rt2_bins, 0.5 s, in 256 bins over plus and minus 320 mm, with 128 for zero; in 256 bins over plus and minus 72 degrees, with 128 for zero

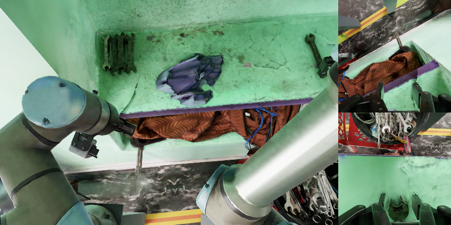R 538 -529 27, 0 5 -100, -15 99 5, 45. L 281 152 153, 24 -10 -97, 37 93 0, 50. Camera 73 1 759, 38 3 -93, 4 -100 -1

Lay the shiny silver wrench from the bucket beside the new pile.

0 95 130 139 127 124 131 138 128 128 128 128 128 128 110
